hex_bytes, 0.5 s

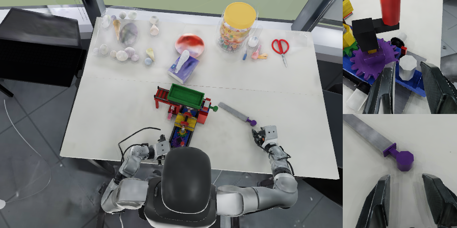R 398 962 331, -15 52 84, 98 -3 19, 35. L 31 949 227, 86 49 16, 17 1 -98, 26. Camera 993, 2 92 39, 100 -2 0

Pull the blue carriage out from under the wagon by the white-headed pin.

8008008008008008009677F38037167FF7FB7F8AC0
